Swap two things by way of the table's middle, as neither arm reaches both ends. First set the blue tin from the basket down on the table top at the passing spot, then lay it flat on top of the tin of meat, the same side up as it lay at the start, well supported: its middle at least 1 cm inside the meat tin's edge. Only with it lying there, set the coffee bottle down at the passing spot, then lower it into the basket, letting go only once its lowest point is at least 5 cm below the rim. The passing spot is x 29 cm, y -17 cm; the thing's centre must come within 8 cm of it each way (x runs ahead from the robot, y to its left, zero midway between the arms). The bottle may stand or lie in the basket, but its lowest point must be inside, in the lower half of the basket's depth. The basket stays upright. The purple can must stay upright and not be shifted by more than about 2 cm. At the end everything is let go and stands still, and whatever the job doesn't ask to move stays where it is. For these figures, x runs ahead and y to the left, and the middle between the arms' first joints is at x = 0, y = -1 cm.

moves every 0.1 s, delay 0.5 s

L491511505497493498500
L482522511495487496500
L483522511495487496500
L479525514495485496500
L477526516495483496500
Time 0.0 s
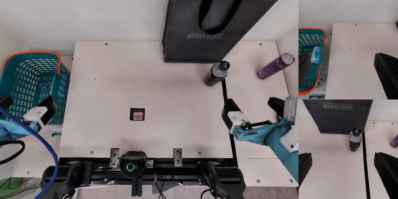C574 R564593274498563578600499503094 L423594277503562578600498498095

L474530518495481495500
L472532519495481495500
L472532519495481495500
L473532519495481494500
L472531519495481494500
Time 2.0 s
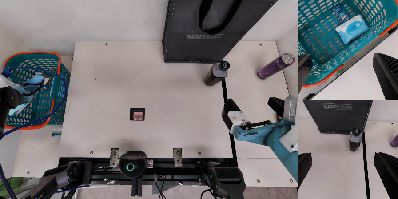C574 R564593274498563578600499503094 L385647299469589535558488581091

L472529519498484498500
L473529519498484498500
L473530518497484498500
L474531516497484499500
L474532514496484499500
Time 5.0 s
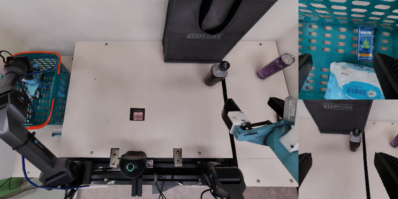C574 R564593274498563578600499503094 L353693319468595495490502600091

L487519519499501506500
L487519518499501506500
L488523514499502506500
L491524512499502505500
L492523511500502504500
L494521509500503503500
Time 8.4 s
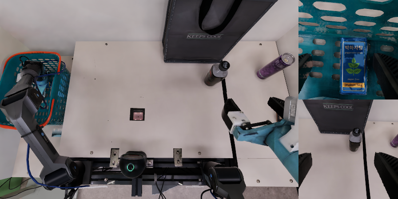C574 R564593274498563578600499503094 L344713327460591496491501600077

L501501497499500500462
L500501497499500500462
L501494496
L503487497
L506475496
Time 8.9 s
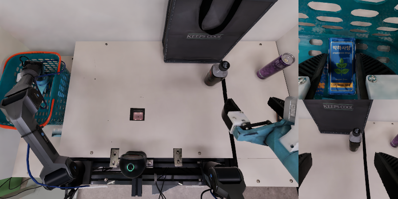C574 R564593274498563578600499503094 L344713327459591496492500600039

L508463498
L513444500503504500490
L519430502505507500490
L525423501505509500490
L528423500505509500490
L529424498505509500490
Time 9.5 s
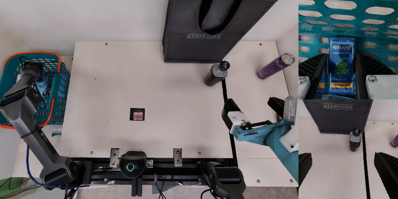C574 R564593274498563578600499503094 L346710322460591491490506599039

L528425497505509500490
L533428495504511499490
L537431494504512499490
L546440493504514499490
L553448493504516499490
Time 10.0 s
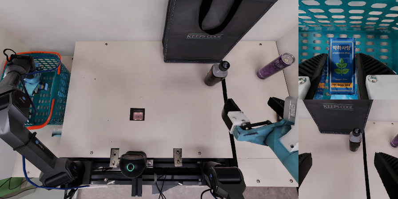C574 R564593274498563578600499503094 L354684318460591495500505600039

L553462495504516499490
L551473497504516499490
L548480499505515499490
L547486499505516499490
L547489501506516499490
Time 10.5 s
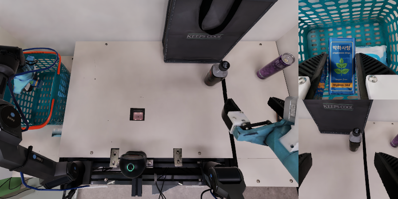C574 R564593274498563578600499503094 L366662314460592501513505599039

L548492502506516499490
L548493505507517499490
L548493505507518498490
L548493505507518498490
L548493505507519498490
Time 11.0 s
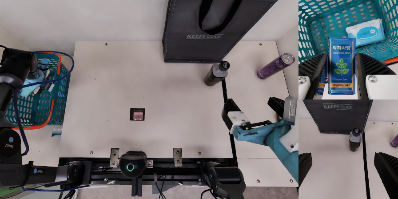C574 R564593274498563578600499503094 L385655308462592507533507594039

L549494505506519498490
L548494505506519498490
L548494504506519498490
L549494504506519498490
L550494503506520498490
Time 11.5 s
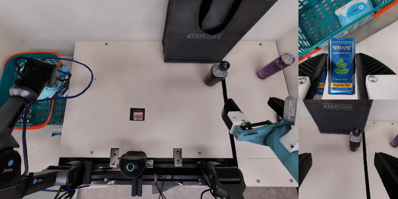C574 R564593274498563578600499503094 L405656305466593515555507583039

L550493503507521497490
L550493503507521497490
L550493503506521497490
L551494503506521497490
L552494502505521497490
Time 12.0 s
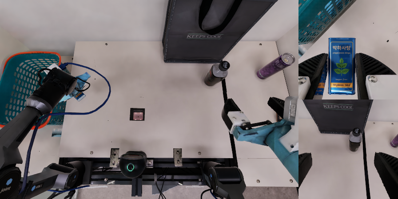C574 R564593274498563578600499503094 L421657302470593522572507569039

L552494502505521496490
L553494502505520496490
L554496501505520496490
L555497500504520496490
L554496501504520496490
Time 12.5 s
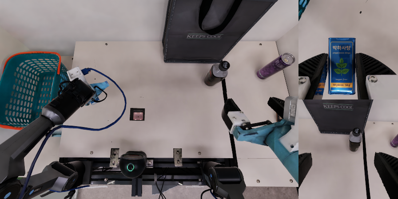C574 R564593274498563578600499503094 L438658300478593530587506548039

L555494502505519495490
L557493502505519495490
L558493501504519494490
L558493501504518494490
L559494500504518494490
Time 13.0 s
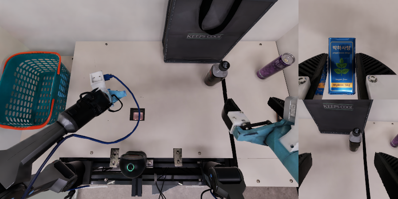C574 R564593274498563578600499503094 L457660296487593534597506522039

L560494498503517494490
L560494497503517494490
L560493497503516494490
L560493496503515493490
L560493495502515493490
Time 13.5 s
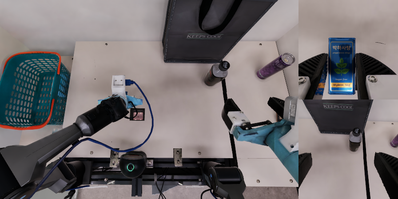C574 R564593274498563578600499503094 L474662295495593537600506498039

L561493494502515493490
L561493494502515493490
L560495493502514493490
L559497493501513493490
L557498493501512493490
